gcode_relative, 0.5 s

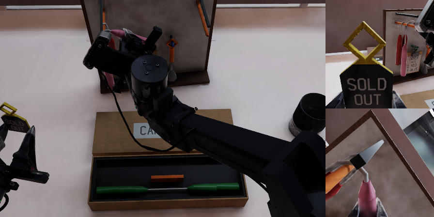R 528 90 236, 94 33 1, 19 -57 80, 17. L 309 266 219, 99 -16 0, -16 -99 0, 44. Camera 4 -1 721, 58 2 -82, 2 -100 -1

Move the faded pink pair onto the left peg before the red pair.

T1 G91 G1 X-5.7 Y18.2 Z-28.8 A29.6 B9.5 C1.0 S0.0
T2 G91 G1 X0.0 Y0.0 Z0.0 A0.0 B0.0 C0.0 S0.0
